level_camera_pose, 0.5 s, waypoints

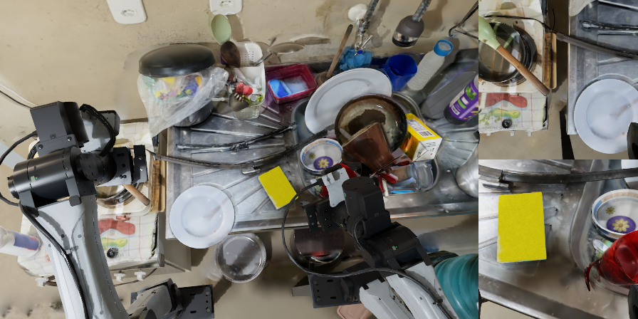R 189 743 221, -28 75 60, 91 1 41, 98. L -252 584 244, -4 89 45, 100 0 9, 98. Camera 884, -1 92 40, 100 1 0
R547686305472575560591501541098 L437646311496589545600500509098

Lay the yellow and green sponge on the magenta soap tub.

R539693303464564568588500547098
